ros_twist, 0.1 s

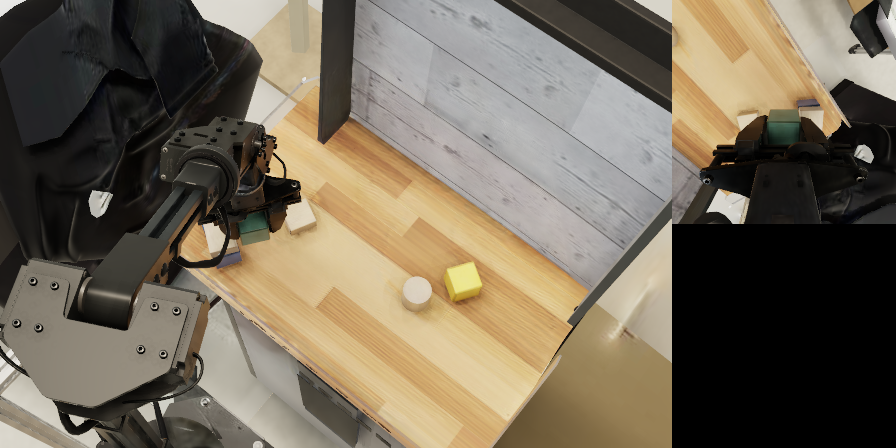R 234 99 93, -1 0 -100, -76 65 1, 29. Camera 11 -162 882, 31 22 -92, 58 -81 0

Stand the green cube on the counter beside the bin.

twist: {linear: {x: 0.012, y: -0.129, z: -0.054}, angular: {x: 0.00, y: 0.02, z: -0.47}}
gripper: {position: 0.000}
